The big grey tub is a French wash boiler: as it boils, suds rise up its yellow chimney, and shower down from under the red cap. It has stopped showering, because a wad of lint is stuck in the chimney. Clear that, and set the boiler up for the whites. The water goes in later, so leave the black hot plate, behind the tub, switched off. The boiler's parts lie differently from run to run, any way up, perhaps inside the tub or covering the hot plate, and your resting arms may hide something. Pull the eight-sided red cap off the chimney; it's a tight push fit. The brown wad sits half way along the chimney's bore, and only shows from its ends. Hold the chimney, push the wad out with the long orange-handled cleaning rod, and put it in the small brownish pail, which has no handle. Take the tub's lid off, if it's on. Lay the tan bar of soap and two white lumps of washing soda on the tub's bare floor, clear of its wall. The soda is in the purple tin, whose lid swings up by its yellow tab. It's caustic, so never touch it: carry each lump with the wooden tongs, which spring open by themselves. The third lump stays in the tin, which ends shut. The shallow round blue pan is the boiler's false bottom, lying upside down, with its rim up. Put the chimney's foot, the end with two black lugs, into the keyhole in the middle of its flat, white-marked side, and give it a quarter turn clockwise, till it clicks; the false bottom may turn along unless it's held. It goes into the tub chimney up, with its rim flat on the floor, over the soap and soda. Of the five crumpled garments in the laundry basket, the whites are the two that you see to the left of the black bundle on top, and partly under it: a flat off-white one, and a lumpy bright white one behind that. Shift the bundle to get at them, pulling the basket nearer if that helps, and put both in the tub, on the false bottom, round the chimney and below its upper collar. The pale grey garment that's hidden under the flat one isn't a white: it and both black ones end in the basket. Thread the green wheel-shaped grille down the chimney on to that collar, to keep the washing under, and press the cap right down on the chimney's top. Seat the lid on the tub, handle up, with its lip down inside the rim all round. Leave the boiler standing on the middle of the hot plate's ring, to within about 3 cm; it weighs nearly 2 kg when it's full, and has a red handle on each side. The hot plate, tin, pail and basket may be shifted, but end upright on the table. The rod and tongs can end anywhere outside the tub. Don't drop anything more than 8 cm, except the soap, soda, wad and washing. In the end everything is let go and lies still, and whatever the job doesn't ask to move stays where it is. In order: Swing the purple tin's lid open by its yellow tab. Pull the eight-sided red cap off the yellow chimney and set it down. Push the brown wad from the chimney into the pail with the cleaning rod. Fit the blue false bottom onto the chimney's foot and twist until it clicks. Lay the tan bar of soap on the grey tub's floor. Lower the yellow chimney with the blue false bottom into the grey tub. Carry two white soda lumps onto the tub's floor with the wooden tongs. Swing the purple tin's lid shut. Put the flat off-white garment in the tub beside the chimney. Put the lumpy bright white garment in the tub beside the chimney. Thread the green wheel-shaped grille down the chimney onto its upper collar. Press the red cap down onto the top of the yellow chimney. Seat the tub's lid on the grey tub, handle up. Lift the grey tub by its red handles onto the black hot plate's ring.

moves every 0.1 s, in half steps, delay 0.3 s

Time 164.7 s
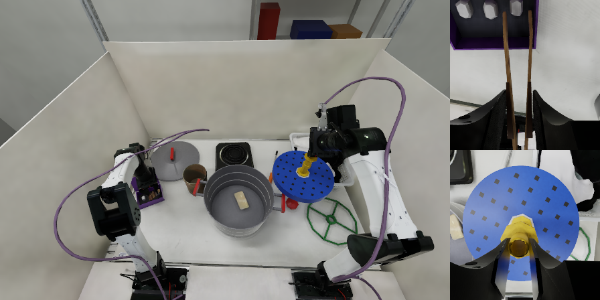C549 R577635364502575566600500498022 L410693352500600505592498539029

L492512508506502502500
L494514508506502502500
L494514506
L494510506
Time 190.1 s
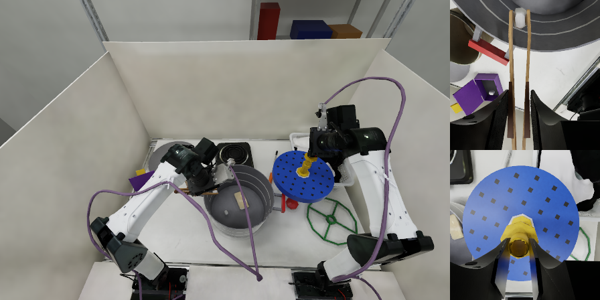C549 R578635364502575566600500498022 L472658336514597520526516405023

L568588497485552521500
L550568499489540515500
L540574498489534515500
L532586494487532517500
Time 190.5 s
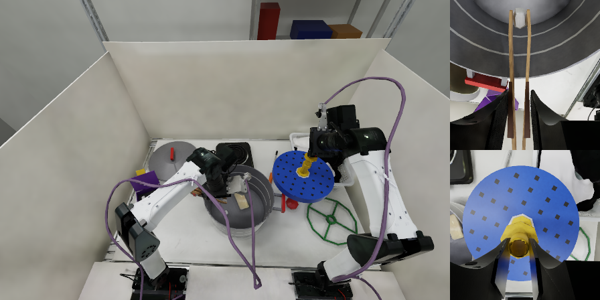C549 R578635364502575566600500498022 L481667335508599510501510401023

L528588493487528517500
L521598489487524517500
L514592491489518513500
L506584496493514510500
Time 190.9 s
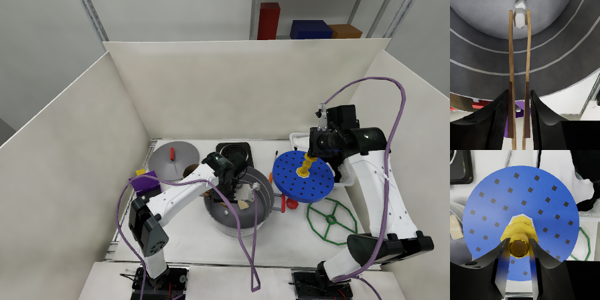C549 R578635364502575566600500498022 L487674334504600506485506401023

L506570498492512508500
L504566496494510508500
L504564496494508508500
L500564492492508508500
